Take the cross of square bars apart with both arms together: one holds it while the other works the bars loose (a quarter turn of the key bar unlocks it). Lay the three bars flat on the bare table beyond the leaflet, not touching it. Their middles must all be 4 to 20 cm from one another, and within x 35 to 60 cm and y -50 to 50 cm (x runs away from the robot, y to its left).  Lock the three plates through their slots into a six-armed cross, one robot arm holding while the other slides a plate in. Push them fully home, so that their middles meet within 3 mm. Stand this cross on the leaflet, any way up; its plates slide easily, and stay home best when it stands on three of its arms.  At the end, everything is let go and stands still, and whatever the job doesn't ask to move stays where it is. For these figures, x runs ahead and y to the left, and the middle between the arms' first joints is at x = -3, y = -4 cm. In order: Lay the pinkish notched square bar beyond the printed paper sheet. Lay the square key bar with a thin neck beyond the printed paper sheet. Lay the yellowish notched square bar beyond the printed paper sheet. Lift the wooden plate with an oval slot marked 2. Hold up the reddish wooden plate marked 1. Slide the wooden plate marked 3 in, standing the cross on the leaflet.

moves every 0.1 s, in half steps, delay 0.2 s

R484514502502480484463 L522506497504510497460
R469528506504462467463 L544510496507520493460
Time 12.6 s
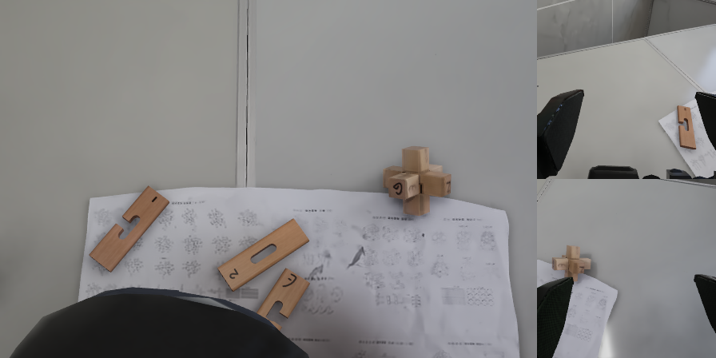C569 R567639307477560577596503526082e562633242 L428641307547528584588494453082e432651243

R457538510504446453476 L558512494509528493473
R451534513508442451494e507498475 L564510493511530492492e513504476
R451536511508440451500e511490476 L566510493513532492500e508502473
R449536511506440453500 L568508493513532490500
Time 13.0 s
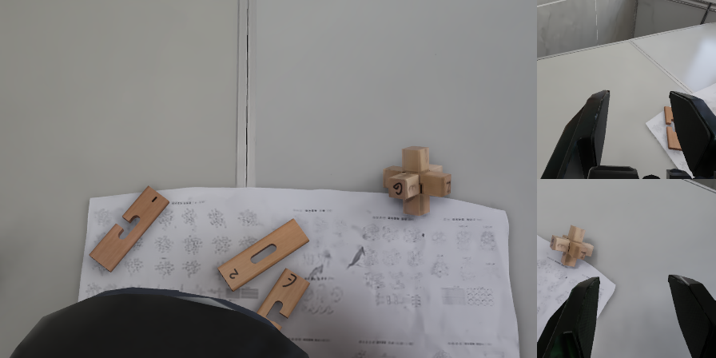C569 R563644307473564572588486545045e562635240 L434643306556524580583493444043e435653242

R449536511506442453500 L568506497515532490500
R453538510506442451500 L566508495513530490500
R457540508508444451500 L566510493513530490500e504500487
R457542508506442451500 L565510491513530490500e498496486
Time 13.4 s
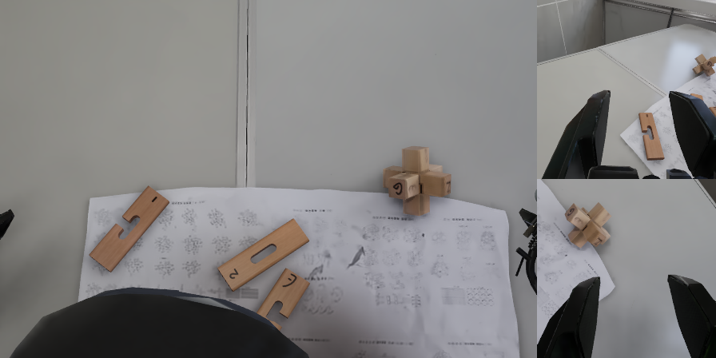C569 R554651309468571563560463571045e563633237 L445646305570516570571492430042e437653238

R455542512508442451500 L565508491513532490500
R456546516505442449500 L566506495515532488500
R459562526505458463500 L566508493513530488500
R463574537502472473500 L565510491513530490500e499500504
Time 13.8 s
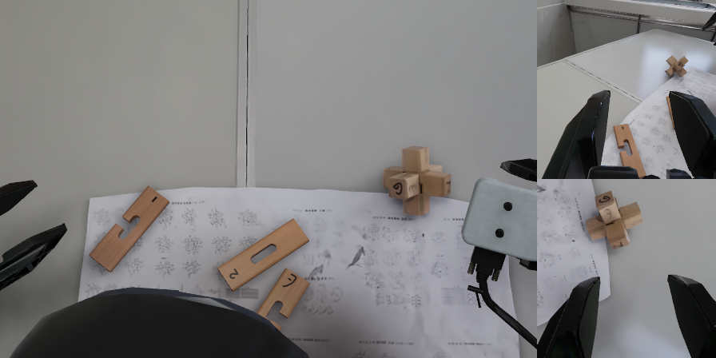C569 R546658310470578555520449584045e563632239 L456648304582508557558494418042e438653237

R477554527500488488500 L542508494507520495500e490496499
R493526511499494492500 L522502497505510495500
R502504502 L508494499503502494500
R501496504 L502494500
